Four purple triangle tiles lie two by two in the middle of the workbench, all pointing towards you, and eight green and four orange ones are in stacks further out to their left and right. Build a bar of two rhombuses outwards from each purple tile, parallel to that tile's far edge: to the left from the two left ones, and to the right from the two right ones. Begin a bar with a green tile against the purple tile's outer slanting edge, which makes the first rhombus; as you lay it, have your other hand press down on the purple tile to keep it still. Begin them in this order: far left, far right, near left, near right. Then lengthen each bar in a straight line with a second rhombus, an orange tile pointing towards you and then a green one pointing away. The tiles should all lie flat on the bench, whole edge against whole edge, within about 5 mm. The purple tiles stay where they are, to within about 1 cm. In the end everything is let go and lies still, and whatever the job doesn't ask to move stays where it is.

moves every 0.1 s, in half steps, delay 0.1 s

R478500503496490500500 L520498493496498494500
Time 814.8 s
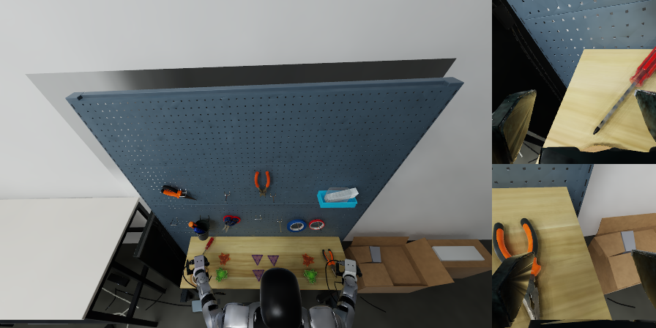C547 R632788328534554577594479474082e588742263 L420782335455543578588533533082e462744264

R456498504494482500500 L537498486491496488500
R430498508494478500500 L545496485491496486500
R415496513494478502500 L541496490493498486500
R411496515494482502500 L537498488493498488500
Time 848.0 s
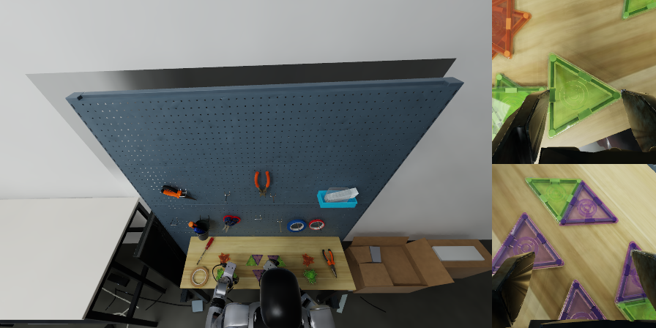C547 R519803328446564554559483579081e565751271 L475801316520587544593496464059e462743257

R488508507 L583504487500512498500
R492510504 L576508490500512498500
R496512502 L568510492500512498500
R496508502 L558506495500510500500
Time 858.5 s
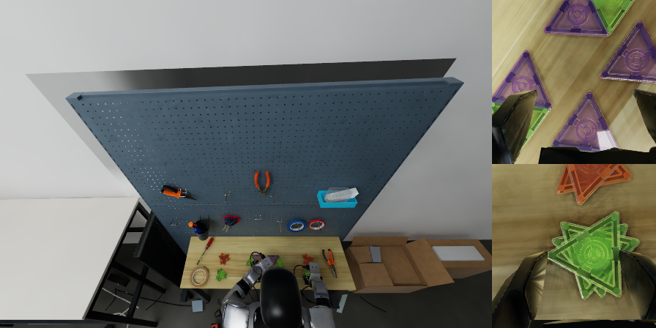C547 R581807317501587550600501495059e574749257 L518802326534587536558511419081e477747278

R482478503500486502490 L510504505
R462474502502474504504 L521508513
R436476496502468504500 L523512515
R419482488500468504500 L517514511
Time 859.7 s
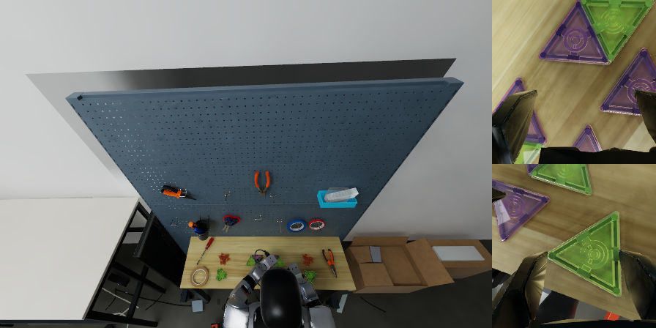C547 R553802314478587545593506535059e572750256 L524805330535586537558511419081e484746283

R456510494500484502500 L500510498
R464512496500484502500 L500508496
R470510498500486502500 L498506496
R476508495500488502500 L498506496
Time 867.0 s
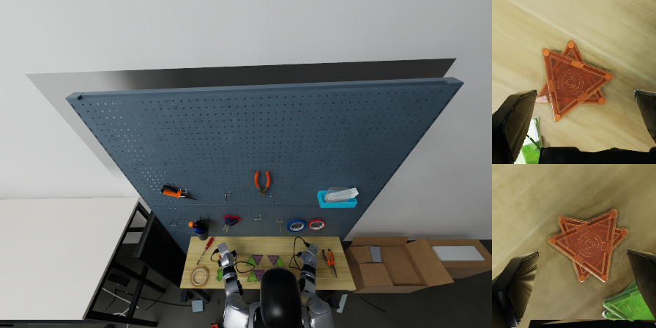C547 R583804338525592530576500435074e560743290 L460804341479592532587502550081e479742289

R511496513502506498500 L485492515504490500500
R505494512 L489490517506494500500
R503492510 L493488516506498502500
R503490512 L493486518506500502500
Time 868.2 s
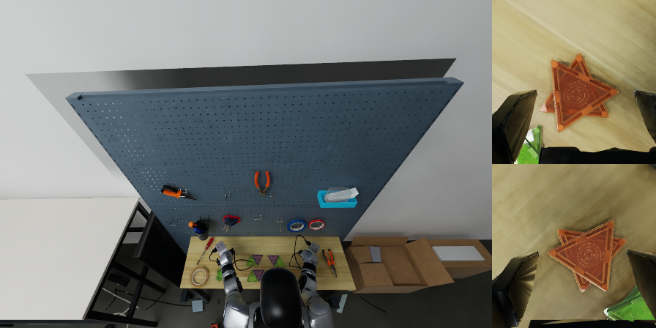C547 R584803340528591530573500432074e561741292 L458803343477592533584501555081e478741291

hold
R498514500 L504512498500490500500
R496528502 L506524498500480500500
R496530500 L506528498500484500494
R498524498 L504526494498492498494
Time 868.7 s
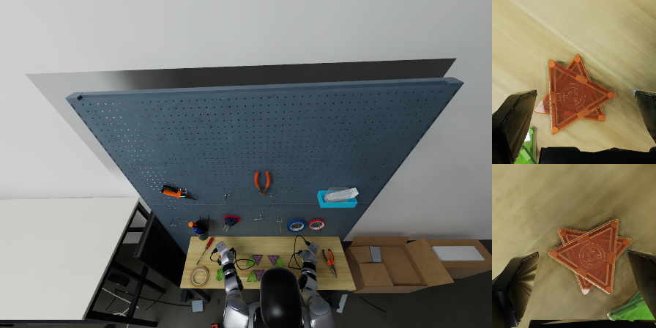C547 R584806340527592530573500432074e562741293 L459805344475591532580501560080e478740293

R502514498 L498516494
R504508500 L500510496
R502504500500500500495 L502506496498502502494
R502502498500500500495 L500502496500502502494
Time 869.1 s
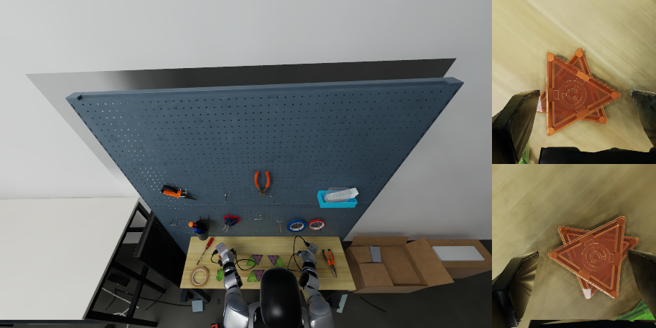C547 R583808340527592530573501432074e564739294 L459807343475592530578500562075e478738295

L500500500
hold
R500504494 L502502496
R500504496
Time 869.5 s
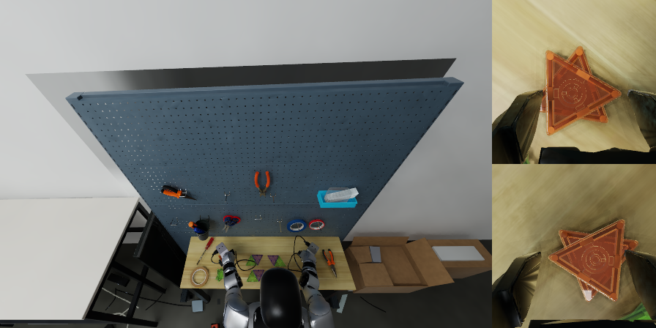C547 R584808341527591530573501432070e564739294 L459808343475592531579500562071e478738295

R498502496500500500482 L498500500500500500482
R500502498500500500482 L502502498498500500482
R504498502500500498491 L502504498498500500490
R502500502500500500493 L502502498500500500494
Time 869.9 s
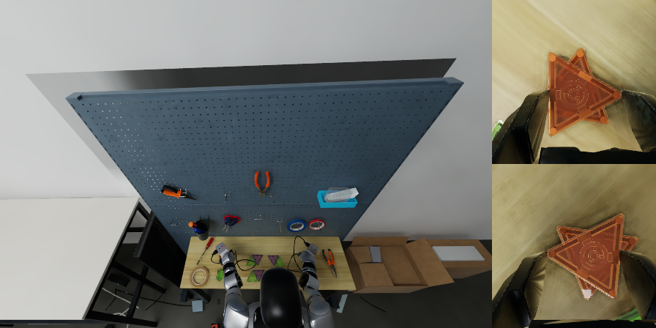C547 R583808340527592530573501432060e564739294 L459807343475592531579501562059e478738295

R500498504500500500493 L502502498500500498494
R500498502500500500493 L502502498500500498494
R500492504 L502496500498500498504
R502484506 L500488504
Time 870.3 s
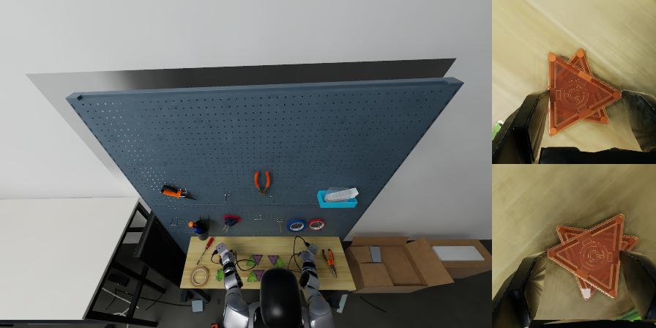C547 R584808340527592529573500432060e564739294 L459807343475592531579501562059e478738294

R480478507502492502490 L518478505500504498500
R458476502502482504490 L534470506504508500500
R438478503504480502490 L559472509506508498500
R430478508504480502504 L565470514508508500500
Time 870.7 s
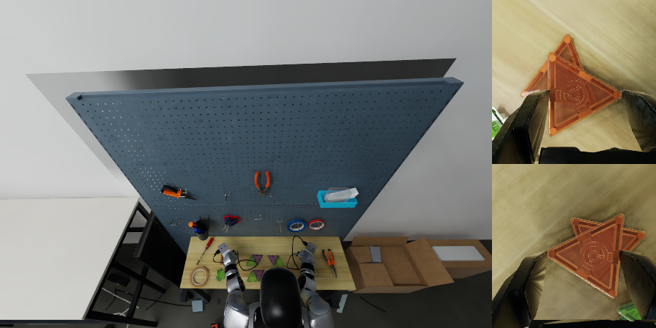C547 R579805341524592532577502436059e560741292 L464805342478593530581500559059e482741292

R426482508504484502500 L567478512506508500500
R428494506502484500490 L567490508504508500500
R432504504502484500490 L563498509504506500500
R440508503502486500504 L556502507504506500500
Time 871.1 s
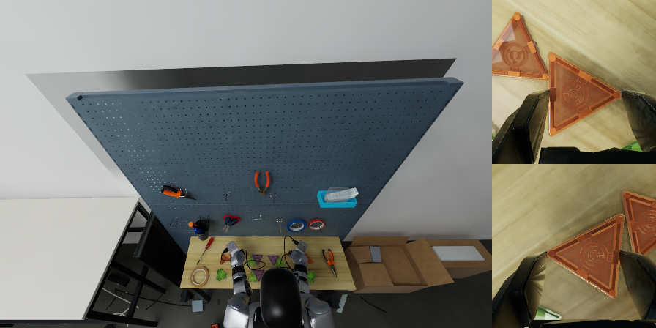C547 R566803342518591536583505445059e552743289 L477803343481592533584497555059e489743289

R448510501500488500500 L545502510504504500500
R458514498500490500490 L536506508504504500500
R466514500500490500490 L529508508504504502500
R470512504502490500504 L524508507504506502500
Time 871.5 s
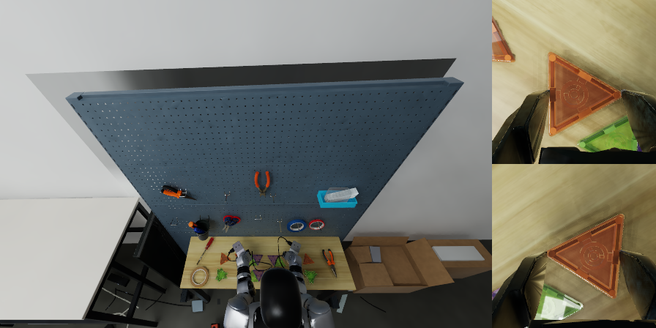C547 R558805342516591537586505450059e550743289 L485805344483592534585495553059e492743289

R470512504500490502500 L520506507
R476510503500492502490 L518506507
R474510501500492502490 L518504507502504500500
R480508501502494500504 L518504505
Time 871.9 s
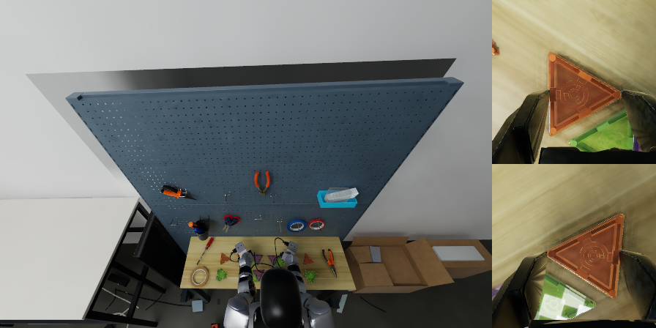C547 R554807342514591538588506454059e549742289 L488807344483592535585496552059e493742289

R482508503502494500500 L518504505504504500500
R484504503502494500490 L512502507
R486504501 L508498508
R494500500500498500504 L504496506
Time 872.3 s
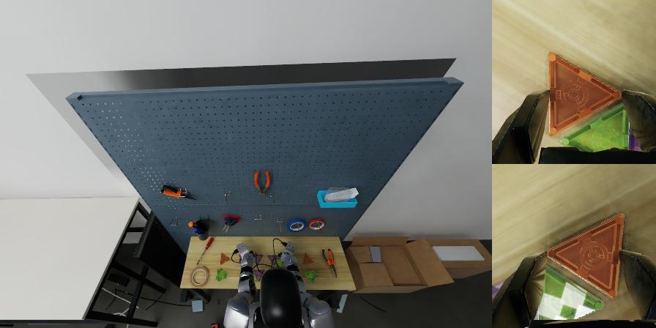C547 R552808343513591539589506456059e549742290 L490808344484592536586495551059e493742290

R494502498 L502496506
R494500500500498500490 L502496506
R494500500 L502496506
R496500500500498500504 L502496506
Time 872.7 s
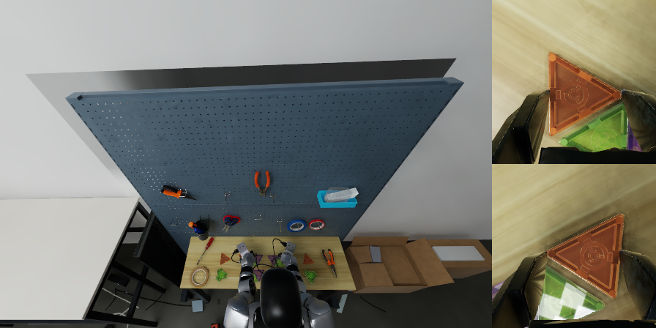C547 R552808343513591539590506456059e549742290 L490808344484592536586495550059e493742290

L502498504
R496500500500500502490
hold
R498500500500500500504
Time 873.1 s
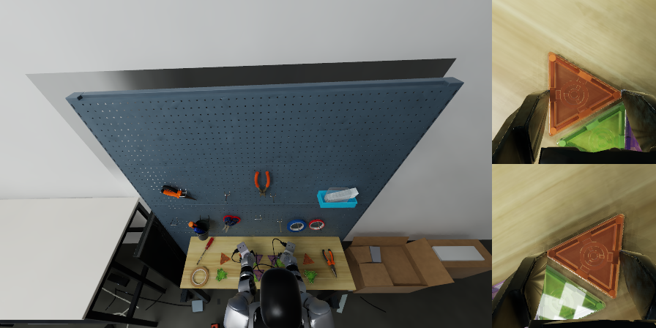C547 R552808343513591539590506457059e549742290 L490808344484592537586495550059e493742290

hold
R500504496498500500490
R498508492 L500502498
R496506492498500498504 L502502498
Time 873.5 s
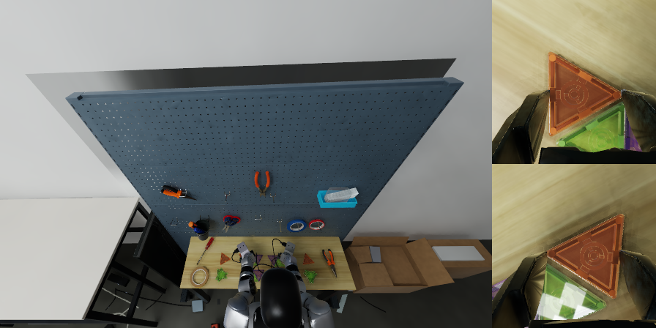C547 R551808342512591539590506457059e549742290 L490808344484592537586495550059e493742290

R496504494 L504502496
R494504492500500498490 L508504494
R494504492 L506502494
R498504492500500498504 L504502494
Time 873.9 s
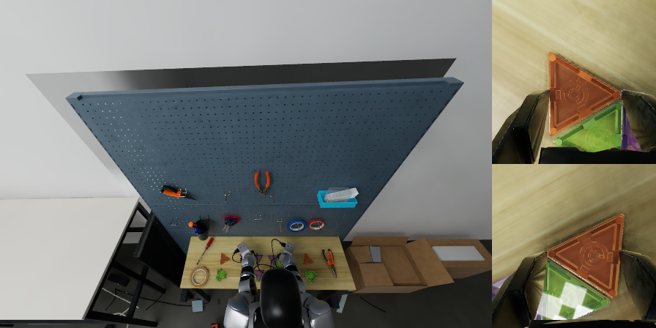C547 R550809342513591539590506457059e549742290 L491808344485592537587494550059e494742290

R500502496 L502502492
R500502494500500498490 L502502492
R498502494 L500502494
R500502496500500498504 L500502496
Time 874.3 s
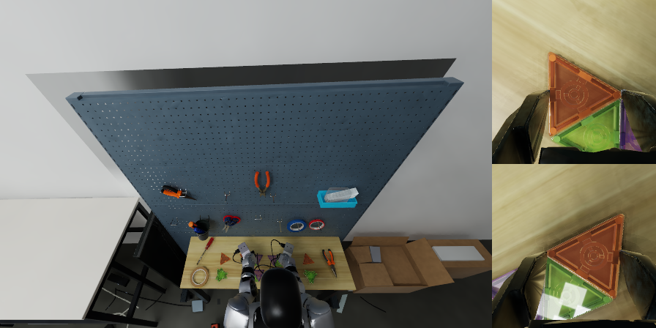C547 R549809342513591539590506457059e548742289 L492808344485591538587494550059e494742289

R502502496 L500504494
R502502496498500500506 L500504494496500500506
R502502496 L500504496
R502502496 L502504496
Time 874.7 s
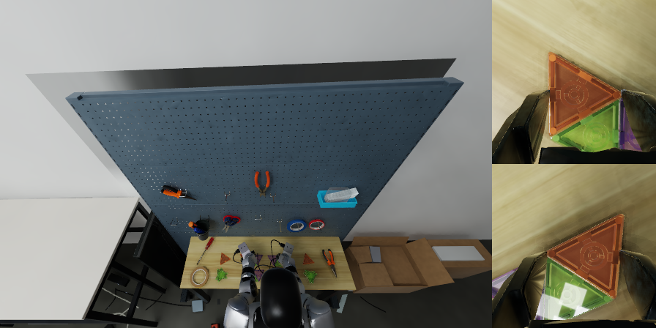C547 R549809341513591539590506457060e548742289 L492808344485592537587494550059e495742289

hold
hold
R500500498500500500517 L498498500500500500517
R500500500500500500517 L498498500500500500517
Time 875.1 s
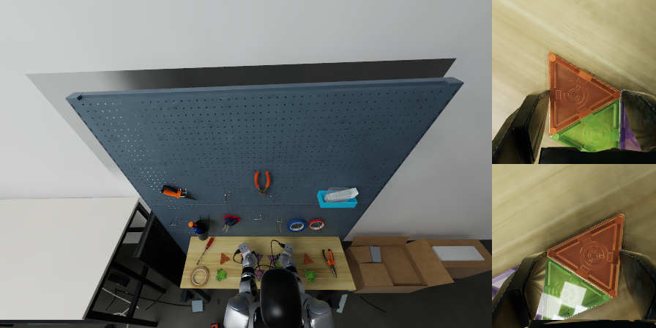C547 R549809341513591539590505457062e548742289 L492808343485592536587495549062e495742290

R500500500500500500510 L498498502502500500510
hold
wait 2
R500490500 L500492498496500498500
R500482502 L500482498492500496500
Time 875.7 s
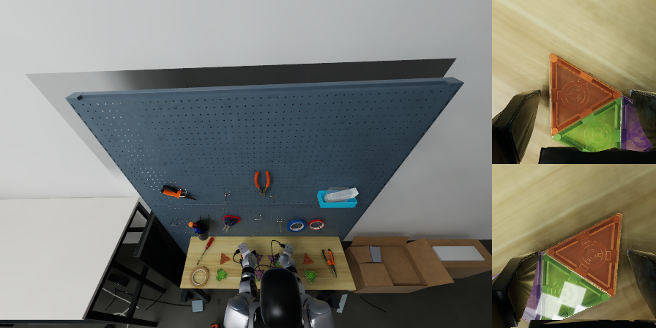C547 R550809341513591539590505457075e548743288 L492808343485592536587495549074e494742289

R521468489500510498500 L481472485492508498500
R541464474500520498500 L464466472496516498500
R556464465500522498500 L446466465500520502500
R566468466502522498500 L444466467502520502500
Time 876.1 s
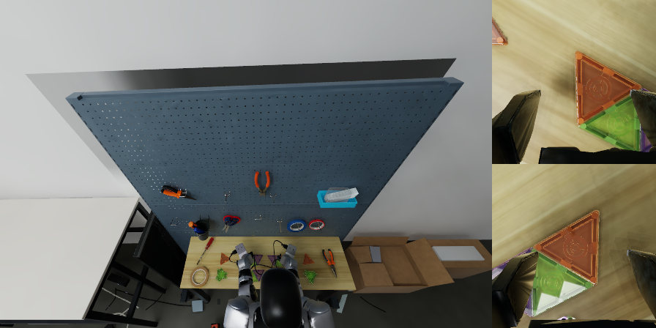C547 R554805337517591537587503451075e546744284 L486804339485593532589498546074e493745285

R558476467500518500500 L450472471504518500500
R554484465500518500500 L450480469504518500500
R558490463500518500500 L446486465504518500500
R556494463500516500500 L450492465502516500500
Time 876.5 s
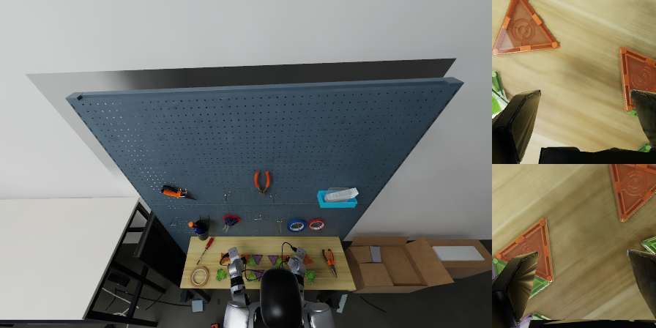C547 R566801330523591533580501440075e546747279 L473801331487593535594500535074e485748276

R554498465500516502500 L452496467502514498500
R554502467500516500500 L454502468502514498500
R548504467500514500500 L454504470502512500500
R539504474502512500500 L465504476502510500500
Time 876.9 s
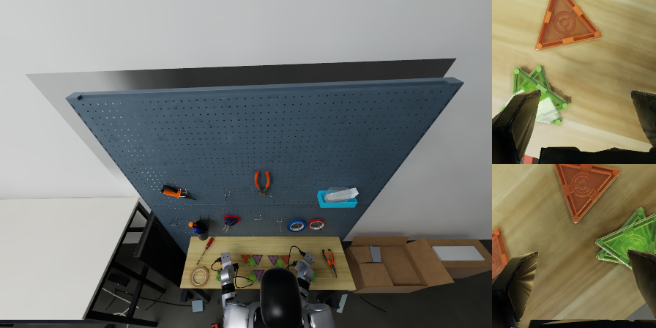C547 R574801325526592531575500434075e548748276 L465801326489593536596501527074e477749271

R531506478502512500500 L471504482504508500500
R525508483500510502500 L475506485502506500500
R523508487500510500500 L477506489
R521508487500508500500 L479506487500502500500
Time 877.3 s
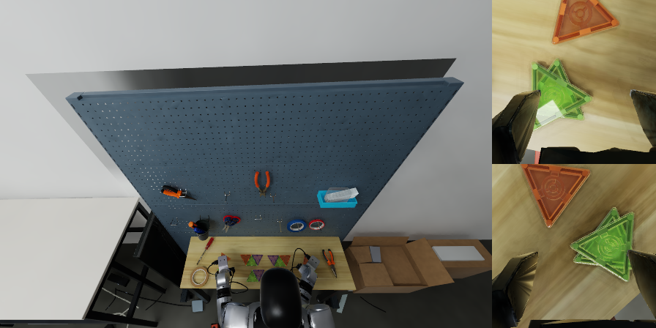C547 R579802321528591529571500430075e550749275 L462802323491592538598501521074e473748267

R515510487500508500500 L479508483500502500500
R515508487500508500500 L479508485500502500500
R515508487500508500500 L479506487500502500500
R515508487500506500500 L477506487
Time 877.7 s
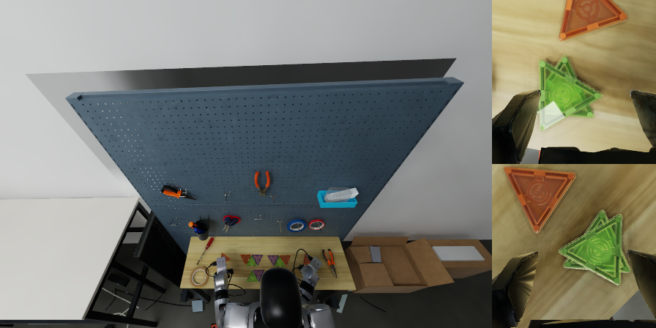C547 R581803320530591528568500427075e550749274 L460803321493592539598500518074e471747265

R513506489 L481504489
R508504494 L485504491
R504504496 L488502493
R504504494 L488502493
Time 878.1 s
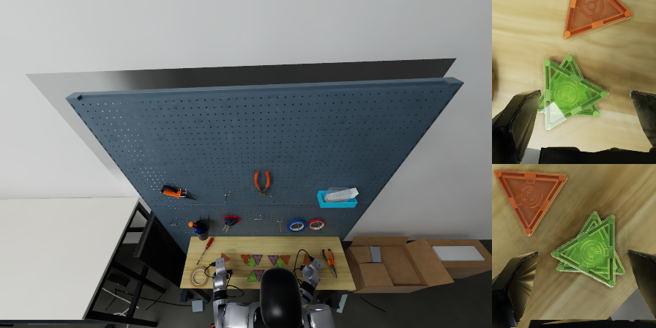C547 R583803319530591527567500426075e551750274 L458803321493592539599500517074e469747265

R504502496 L488502493
R504502496 L488502493
R504500498 L490500495
R504500498 L494500496
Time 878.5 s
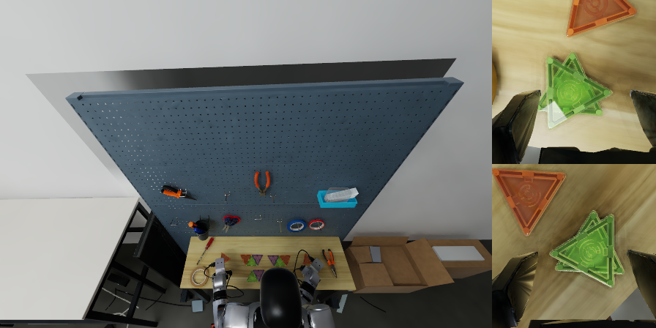C547 R583804319530591527567500426075e551750274 L458803320493592538598501517074e469747264

L496500498
hold
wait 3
R498512500 L500512498
R496524500500498500500 L498524498
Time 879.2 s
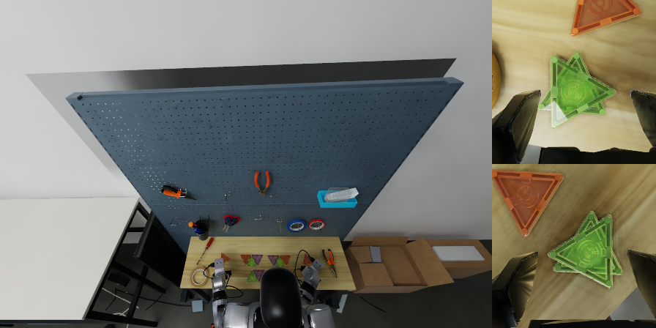C547 R583804319530591527567500425075e551750274 L457803320492592538598501518074e469747264

R494526500 L498524500
R494522500 L502520502
R498514500 L502510504
R500508500 L502504504
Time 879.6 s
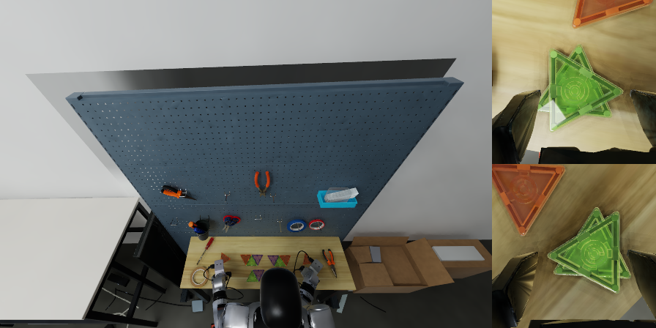C547 R583807319530591528567501426075e552750273 L457807319493592538598500519074e469747265

R500504500498498500494 L504502506502502500495
R498502500498498500494 L504500506502502500495
L504500504
L504498504
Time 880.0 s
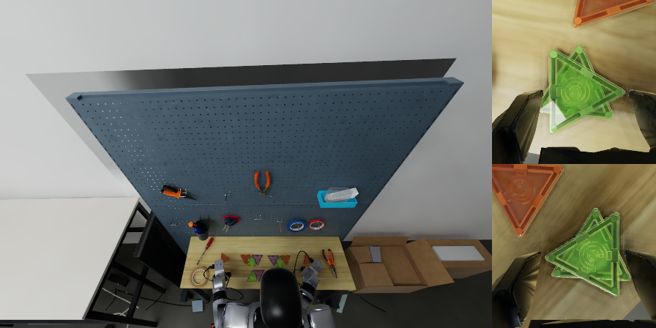C547 R583808319530591528567501426070e552750273 L457808319493592538598500519071e469747265

R496502500 L504498504
L502498504
R498500500500500500482 L502500502500500500482
R498500500500500500482 L502500502500500500482
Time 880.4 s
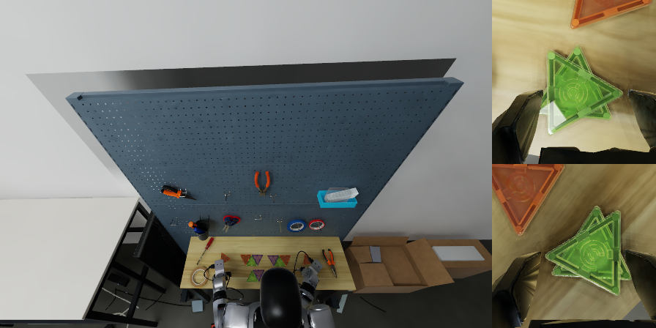C547 R583808319530592527567500426066e552750273 L457808320493592539598500518066e469747265

R498500500500500500491 L500500500500500500490
R500498500500500500493 L500500500500500500494
R500498500500500500493 L500500498500500500494
R500500500500500500494 L500500500500500500494
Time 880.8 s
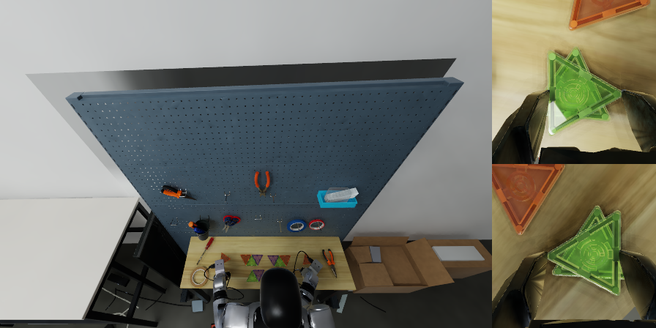C547 R583808319529592527567500426059e552750274 L457808320493592539598500518059e469747265

R502492504502500500504 L498494502500500500504
R502486506502500500490 L496488502
R495480510502484500490 L506482508500508500500
R485480513500470502504 L515478513500516500500
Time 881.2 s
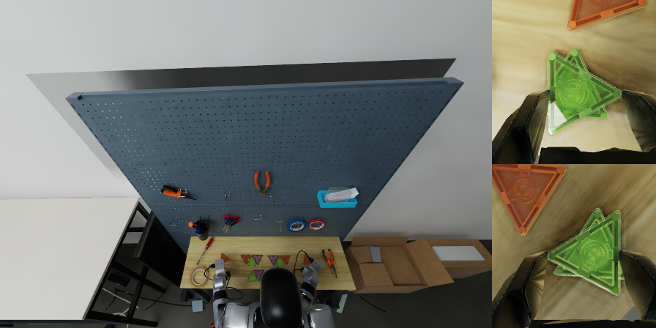C547 R583807319529591528568501427059e553750273 L457807320493592538599500517059e469747265

R479482513500458502500 L523480517500522498500
R477484511500456500500 L529484518500524498500
R473488514500456500500 L531488518502524498500
R471490516500456502500 L531490518500524498500
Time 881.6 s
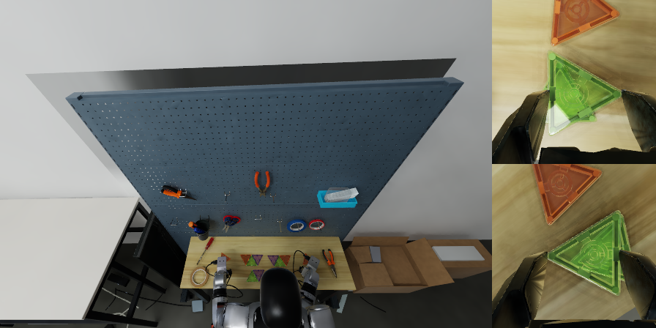C547 R579804322521591535584502445059e556751272 L461804323498592539600500505059e467746267

R473494514500456502500 L531492518500524496500
R471496512500456502500 L531494518500524496500
R469498512500456502500 L531498514500522498500
R469500512500458504500 L529500514500522498500
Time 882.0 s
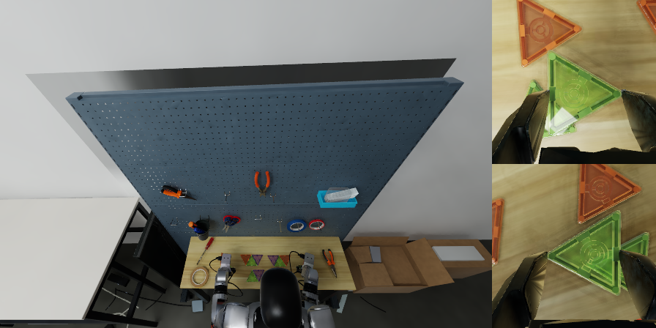C547 R574802326509591541596502473059e561751271 L468802326507592539599497489059e466745270

R466506510498458504500 L529500516500522498500
R466508510496458504500 L527502517498522500500
R469508512498458504500 L527506517498524500500
R469506516500458506500 L527508517498524498500
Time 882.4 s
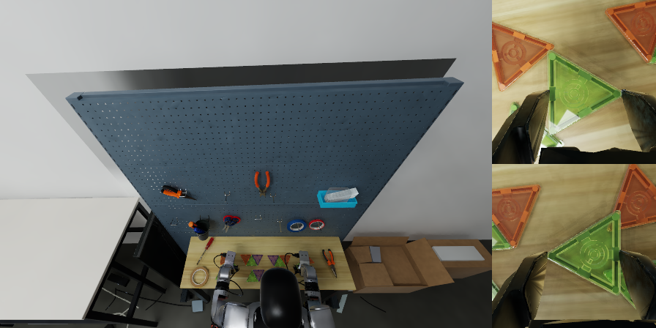C547 R569802328499591541600503496059e566750272 L473802329513592537597496477059e466744273

R469510514500458506500 L527510515500522498500
R473512514500460504500 L525510515500522498500
R482508509500474504500 L515508511500514500500
R488508507498478502500 L513508509500512500500
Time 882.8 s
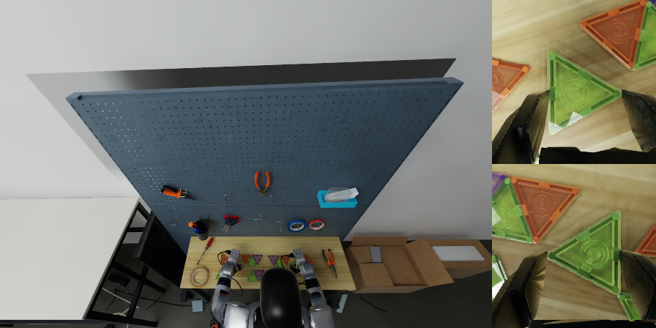C547 R563804330487591539597505523059e571748275 L477803332519592535593494464059e466743277

R492506508500480502500 L511508509500512500500
R495508510500480502500 L515508511500512498500
R496506508500484502500 L511506509500510498500
R500508508500482500500 L508508508500510500500
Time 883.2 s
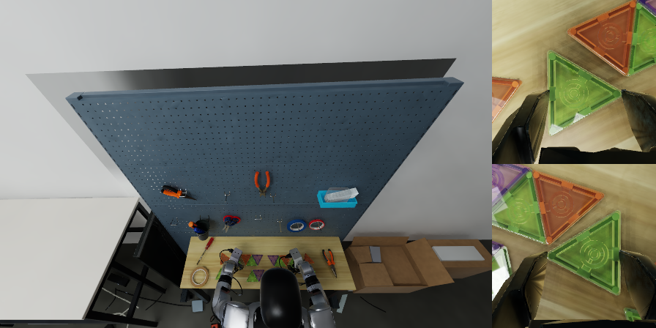C547 R560805331479591535593507537059e573747278 L480805333522592533590494457059e467743280

R500508508500478500500 L510508507500514500500
R503508510502476500490 L509510510500514500500
R504504508502486500504 L506506506500510498500
R508502506 L500504504
